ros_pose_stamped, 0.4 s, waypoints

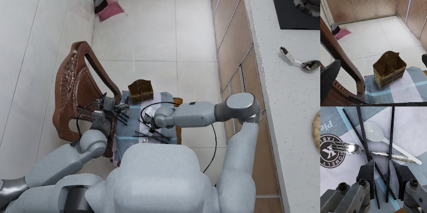R 383 55 117, 9 18 -98, 88 -47 -1, 23. L 452 213 417, 88 -11 -46, -13 -99 -1, 100. Camera 4 -3 1379, 38 1 -92, 5 -100 1
right_pose: {position: {x: 0.3834, y: 0.0549, z: 0.1172}, orientation: {x: -0.854, y: -0.510, z: -0.085, w: 0.057}}
right_gripper: {position: 0.0233}
left_pose: {position: {x: 0.4515, y: 0.2129, z: 0.4169}, orientation: {x: 0.853, y: -0.059, z: 0.517, w: 0.029}}
left_gripper: {position: 0.1004}

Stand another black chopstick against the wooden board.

right_pose: {position: {x: 0.3861, y: 0.0148, z: 0.1027}, orientation: {x: -0.872, y: -0.483, z: -0.066, w: 0.037}}
right_gripper: {position: 0.0244}
left_pose: {position: {x: 0.4515, y: 0.2130, z: 0.4167}, orientation: {x: 0.853, y: -0.059, z: 0.517, w: 0.029}}
